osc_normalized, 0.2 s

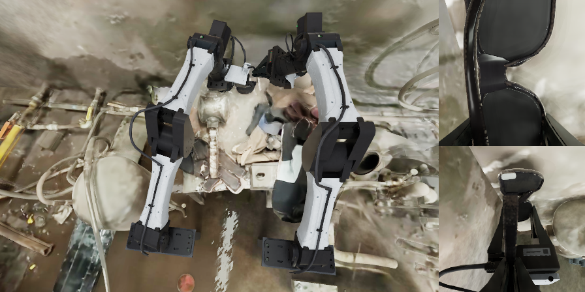R 523 -46 176, 22 72 -66, -96 6 -26, 6. L 540 62 90, 26 -17 -95, -96 6 -28, 50. Camera 44 -1 745, 36 8 -93, 10 -99 -4

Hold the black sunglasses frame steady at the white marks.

[0.000, 0.000, 0.000, -0.004, -0.004, -0.001, 1.00, -0.003, -0.001, -0.003, 0.000, 0.000, 0.000, 0.81]
